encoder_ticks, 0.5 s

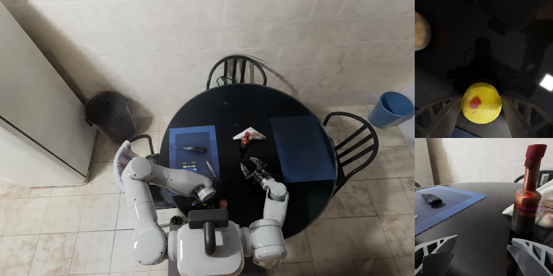R joints -100 -82 112 -92 2 1 51, 458 -235 58, 83 51 -22, 53 -85 -1, 61. L joints -3 -72 37 -113 -9 31 -50, 255 18 17, 0 0 -100, -50 87 0, 40. Camera -80 -9 1356, 48 0 -88, -5 -100 -2
905,1114,3324,1003,2074,2057,2634,61,2012,1231,2474,760,1942,2403,1482,40

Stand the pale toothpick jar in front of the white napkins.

817,1125,3338,947,2111,2020,2712,62,1984,1244,2444,733,1910,2428,1458,28
